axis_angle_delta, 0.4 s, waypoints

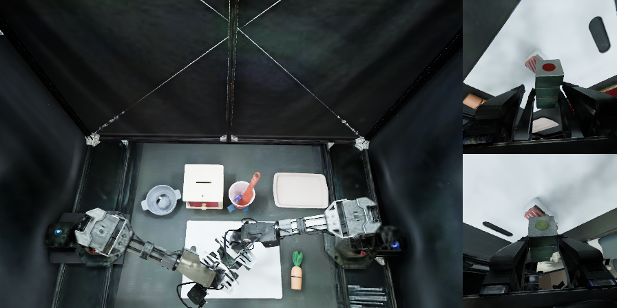R -87 1 85, -26 24 -93, -66 -75 -1, 36. L -107 12 93, 17 -16 -97, 66 75 -1, 59. Camera -200 13 1244, 42 -2 -91, 1 -100 2

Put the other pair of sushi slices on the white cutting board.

right position: 0.0 0.0 0.0; rotation: 0.23 0.60 0.77 0.2; gripper: 0.0
left position: 0.4 0.3 -0.3; rotation: 0.36 -0.76 0.54 0.7; gripper: 6.0
